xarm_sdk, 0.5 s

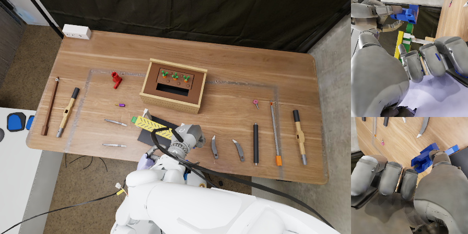R 430 -99 200, -13 -49 -86, -95 31 -3, 25, tips -61 -144 229, -59 -179 231, -30 -142 132, -10 -145 128, 10 -152 121. L 377 2 178, 31 -78 54, 84 -4 -54, 50, tips -60 143 217, -59 204 218, -24 158 120, -4 160 116, 15 166 107. Camera 337 -46 882, 26 2 -96, 8 -100 0
right.set_servo_cartesian([430.3, -99.4, 199.9, -178.0, -30.2, -108.9])
right.set_gripper_position(222)
right.move_thumb(-61.5, -143.6, 229.5)
right.move_index(-59.5, -179.0, 230.8)
right.move_middle(-30.1, -141.9, 132.0)
right.move_ring(-9.5, -144.7, 128.4)
right.move_little(9.7, -151.9, 120.8)
left.set_servo_cartesian([376.6, 1.8, 178.1, -45.0, 40.4, -125.4])
left.set_gripper_position(439)
left.move_thumb(-60.5, 143.4, 217.0)
left.move_index(-59.4, 204.1, 218.4)
left.move_middle(-24.4, 157.6, 119.7)
left.move_ring(-3.6, 159.6, 116.1)
left.move_little(15.4, 165.6, 107.5)

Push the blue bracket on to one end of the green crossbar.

right.set_servo_cartesian([436.8, -82.3, 201.1, -178.5, -30.5, -108.7])
right.set_gripper_position(0)
left.set_servo_cartesian([376.5, 1.6, 178.0, -44.9, 40.5, -125.4])
left.set_gripper_position(455)
left.move_thumb(-60.4, 143.7, 217.0)
left.move_index(-59.3, 203.7, 218.4)
